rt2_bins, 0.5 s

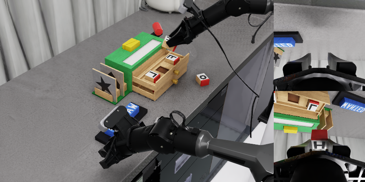R 334 -68 234, 67 40 -63, -46 88 8, 33. L 256 325 117, 74 6 -67, -8 100 0, 40. Camera -188 752 806, 49 -60 -63, -78 -63 0

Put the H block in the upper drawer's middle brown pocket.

0 153 109 92 117 154 94 255 128 128 128 128 128 128 138
